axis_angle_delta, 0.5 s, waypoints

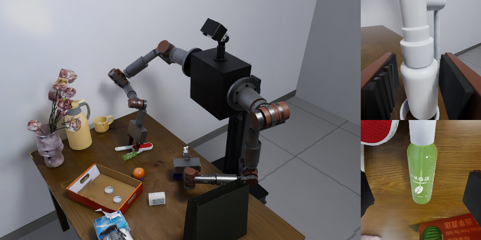R 506 -240 71, 33 3 -94, -8 100 0, 70. L 292 17 87, -47 -87 -15, -88 48 0, 31. Base. Head 0 50. Camera 1065 1202 1307, -44 -70 -56, -85 53 0

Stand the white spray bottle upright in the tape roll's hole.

right position: 0.0 0.0 0.0; gripper: 7.0
left position: -0.1 -0.2 -1.7; rotation: -0.94 -0.21 -0.27 0.6; gripper: 2.5
base: 0.0 0.0 0.0
head: 0.0 -0.1
